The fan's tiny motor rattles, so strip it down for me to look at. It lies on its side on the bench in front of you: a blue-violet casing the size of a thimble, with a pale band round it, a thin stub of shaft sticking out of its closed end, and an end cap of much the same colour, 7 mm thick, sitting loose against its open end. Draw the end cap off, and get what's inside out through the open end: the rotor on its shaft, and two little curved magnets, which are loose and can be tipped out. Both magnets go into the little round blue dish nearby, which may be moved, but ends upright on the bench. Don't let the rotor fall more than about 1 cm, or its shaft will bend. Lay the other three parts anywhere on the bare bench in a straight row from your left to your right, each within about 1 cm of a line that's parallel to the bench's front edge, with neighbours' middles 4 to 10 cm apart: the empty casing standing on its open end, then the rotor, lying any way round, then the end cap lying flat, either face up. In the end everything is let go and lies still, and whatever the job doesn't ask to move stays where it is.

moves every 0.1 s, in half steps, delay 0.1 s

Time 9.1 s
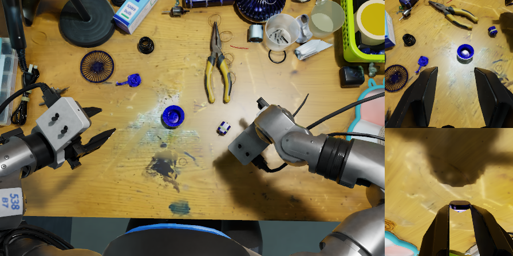C581 R542672279522596517433502574021e566610248 L466634275559567545557505418036e425626230

R516522498526504477500 L559528489471530528500
R506524499520500482500 L547522485474522519500
R506524501516500486500 L529518489479514512500
R508514501511500491500e487510508 L511512491487506506500
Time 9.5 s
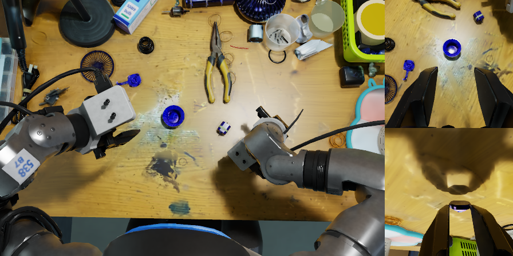C581 R544675278535589529435501576021e564615249 L476638274553580526542502409036e425616242

R506506499505500495500e493500507 L504502500
R504504498 L502494502
R499506494 L503490506
R498504496 L503490506
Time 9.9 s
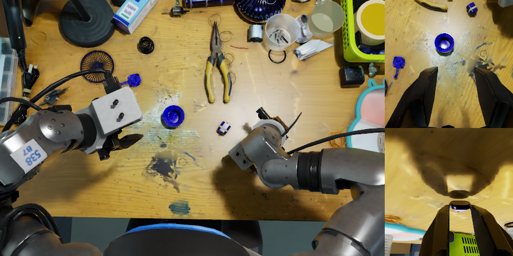C581 R546676279539587532436501576021e563615250 L476640273552583521540498408036e426614244

L503490506
L502492504
L502492504
L500496502
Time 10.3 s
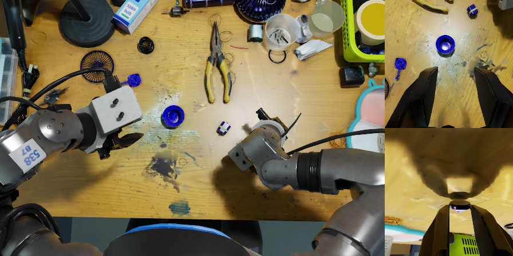C581 R546677278538587532436501576021e562616250 L477639273552582522540499408036e426614244

hold
hold
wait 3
R500498502500500500514
R500500502500500500511
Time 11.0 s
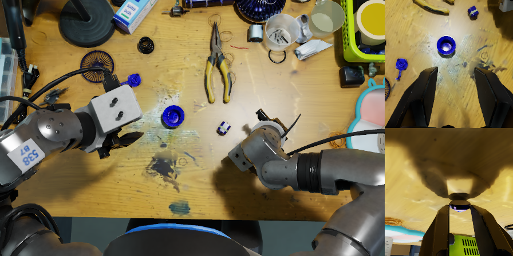C581 R545677278538587531435501576022e563616250 L477638273552582522540499408036e426614244

R500500500500500500506
hold
hold
hold
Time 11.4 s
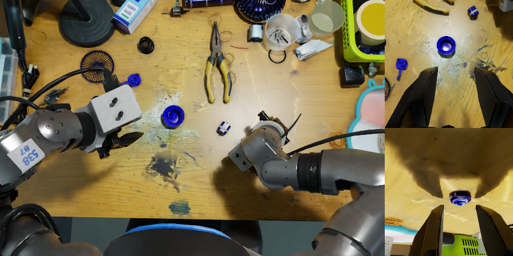C581 R546677278538587532435501576031e563615250 L477639273552582522540499408036e426614244

R498484500495500507500 L504504500502498500500
R498470500488500516500 L510508499
R490460499478504533478 L523516493502496496500
R478462499473510545478 L529524491501492494500
R466472498472516556489 L544536483501488490500e495504489
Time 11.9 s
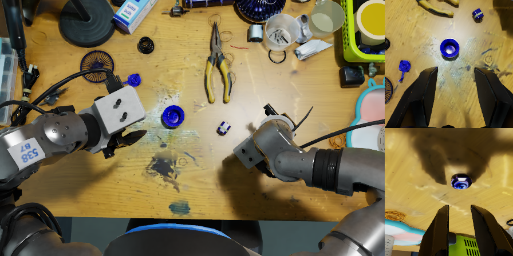C581 R547672278530592524437500578015e567610248 L478640274552581527543502410036e427616244

R458482501475522559500 L554540484503484488500e492500487
R460490503475526561500 L570552482504480485500
R460494503475528561500 L584560478506478481500
R460492505477530561500 L588566476508474481500
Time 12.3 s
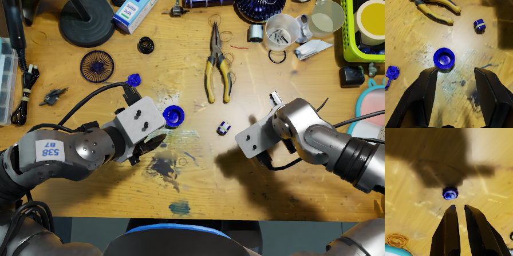C581 R541670278500600507449494586009e570607244 L487648273553576536554503416036e427620242

R460490507479530561500 L584566480510472483500
R463488508479532559500 L581566487514470484500
R463488510479532561500 L579566489516470486500
R461488511479532561500 L570562498517472488500
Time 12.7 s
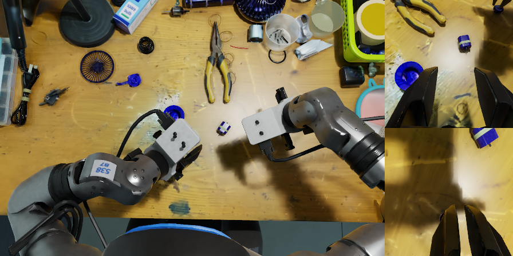C581 R536670277468595495467494594009e571609242 L502660269554568549568498427036e438636240

R461488511479530561500 L561556507517476490500
R461490511481530561500 L546546515515482494500
R461494511483532558500 L538538516511488493500
R467500510491526545500 L528526513507494495500
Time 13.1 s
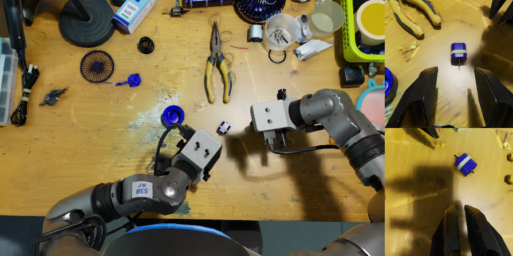C581 R529671277437577491485499599009e570615241 L511670272548562563579501439036e447646234

R471504509498520532500 L523516505505496493500
R483500510502512518500 L520504498
R491496511501508512500 L517498492
R497492510501504506500 L517494488500504496500
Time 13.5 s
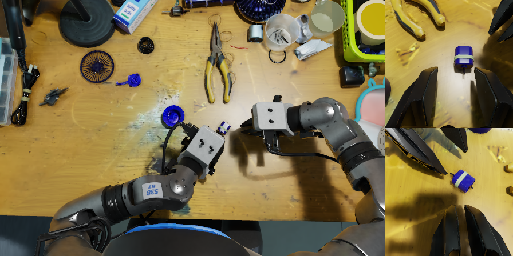C581 R526673276425566495494501600009e569620240 L512674275545559567582502443036e449647233

R497492508501504506500 L517494488500506496500
R497492506 L516494486500506496500
R497492506 L515494488500506496500
R498494504 L511494491
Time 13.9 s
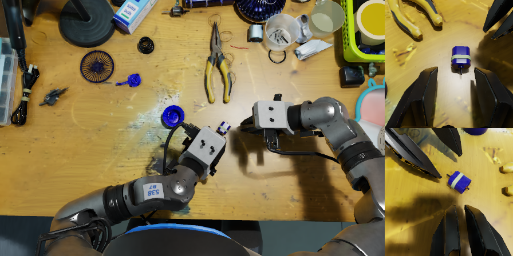C581 R525672277424565496495501600009e569620240 L513674274546559566581502442036e450647233

R500496502 L507494495
L504496498
L502498498
hold
